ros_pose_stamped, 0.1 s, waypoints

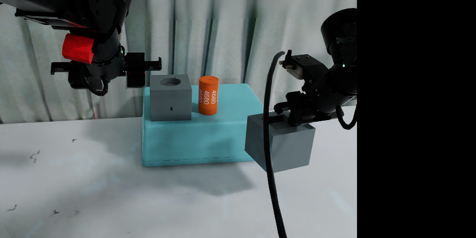R 446 -230 169, 58 15 -80, -24 97 0, 20. L 471 114 242, 71 0 -70, 1 100 1, 44. Camera -83 39 470, 88 -7 -48, -8 -100 0
right_pose: {position: {x: 0.4458, y: -0.2300, z: 0.1695}, orientation: {x: -0.114, y: 0.941, z: 0.039, w: 0.315}}
right_gripper: {position: 0.0202}
left_pose: {position: {x: 0.4712, y: 0.1141, z: 0.2421}, orientation: {x: 0.006, y: 0.923, z: 0.003, w: 0.385}}
left_gripper: {position: 0.0439}

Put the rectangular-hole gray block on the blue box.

right_pose: {position: {x: 0.4525, y: -0.2303, z: 0.1822}, orientation: {x: -0.117, y: 0.935, z: 0.044, w: 0.333}}
right_gripper: {position: 0.0000}
left_pose: {position: {x: 0.4715, y: 0.1139, z: 0.2428}, orientation: {x: 0.005, y: 0.923, z: 0.002, w: 0.386}}
left_gripper: {position: 0.0438}
